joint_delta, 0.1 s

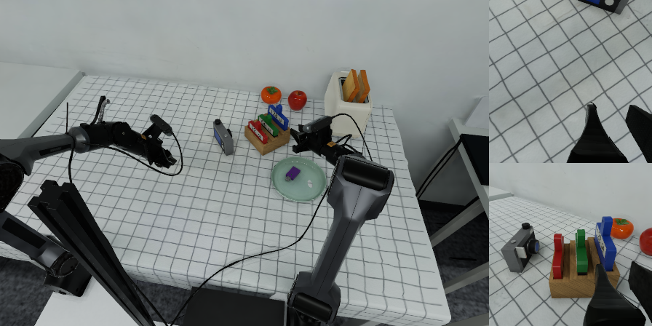R joints -15 118 -65 -72 -59 42, 499 -243 135, 72 65 -23, 67 -74 0, 27. L joints -19 90 -54 -19 29 30, 344 144 103, 40 -30 -87, -58 -81 1, 34. Camera -158 -172 766, 61 9 -78, 16 -99 1

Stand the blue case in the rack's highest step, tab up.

R492488507490499501501 L500500500500500500501
